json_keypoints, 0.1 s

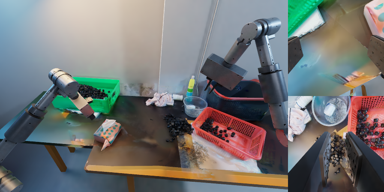R 652 -319 266, 38 4 -92, -62 -73 -29, 15. L 642 295 128, 41 -2 -91, -65 -71 -27, 78. Base. Camera 80 0 606, 83 0 -55, 0 -100 0
{"right": {"points": [605.9, -323.9, 376.4, 662.6, -306.5, 270.6, 640.5, -332.4, 260.4]}, "left": {"points": [593.5, 298.3, 237.6, 610.4, 260.6, 114.7, 674.1, 330.3, 141.2]}, "base": [0.0, 0.0, 0.000]}

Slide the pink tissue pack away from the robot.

{"right": {"points": [605.7, -323.9, 376.6, 662.5, -306.6, 270.8, 640.5, -332.3, 260.6]}, "left": {"points": [628.4, 277.3, 234.0, 639.4, 236.5, 111.4, 696.4, 314.1, 129.9]}}
